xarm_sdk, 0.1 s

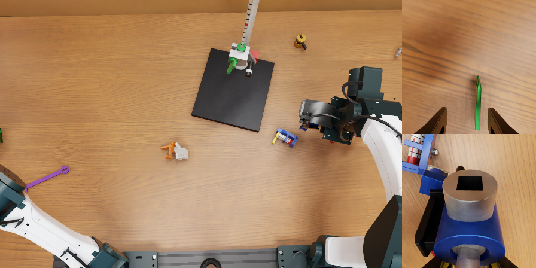R 331 -292 112, 29 0 -96, 92 -26 28, 28. L 354 610 43, 27 10 -96, 28 -96 -2, 34. Camera 34 43 928, 32 -1 -95, -3 -100 0
right.set_servo_cartesian([330.6, -292.2, 112.0, 163.5, -4.6, 75.5])
right.set_gripper_position(254)
left.set_servo_cartesian([353.8, 609.7, 42.9, -179.0, -16.8, 16.2])
left.set_gripper_position(312)

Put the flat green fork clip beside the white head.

right.set_servo_cartesian([330.6, -292.3, 111.9, 163.5, -4.6, 75.5])
right.set_gripper_position(0)
left.set_servo_cartesian([352.8, 598.6, 22.6, -179.9, -14.3, 15.8])
left.set_gripper_position(309)
